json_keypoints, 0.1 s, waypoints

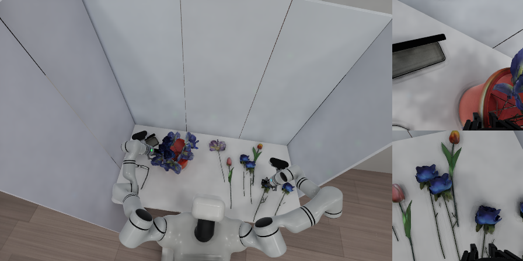R 308 -383 142, 15 2 -99, -26 -96 -6, 26. L 473 269 157, 34 -31 -89, 16 -91 38, 21. Camera -92 32 1361, 53 2 -85, 5 -100 1
{"right": {"points": [289.8, -385.0, 261.1, 313.5, -360.6, 143.8, 301.6, -404.6, 141.1]}, "left": {"points": [432.2, 306.7, 263.6, 476.7, 250.5, 165.2, 470.2, 287.9, 149.5]}}

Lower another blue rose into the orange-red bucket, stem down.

{"right": {"points": [280.3, -475.5, 231.9, 296.5, -469.8, 111.0, 277.7, -510.5, 114.9]}, "left": {"points": [432.0, 306.0, 263.7, 475.1, 259.9, 161.2, 471.9, 278.2, 153.6]}}
